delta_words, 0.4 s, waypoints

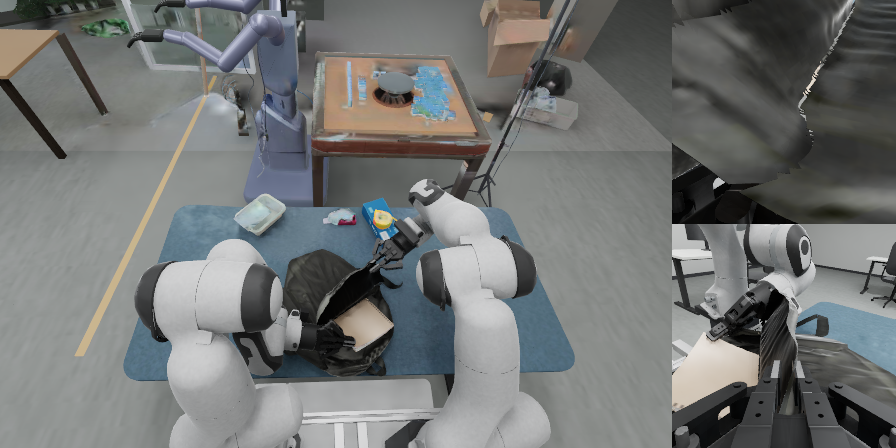R 149 935 570, -78 31 -54, -58 -7 81, 10. L 71 1012 350, 96 26 -2, 23 -80 56, 4. Camera 1133, 2 78 62, 100 -3 0

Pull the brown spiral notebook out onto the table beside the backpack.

R right 4 down 16 away 18 tipaway 3 cw 2 tipright 1 close 10 L left 1 up 4 away 14 tipnear 1 cw 1 tipright 1 close 4
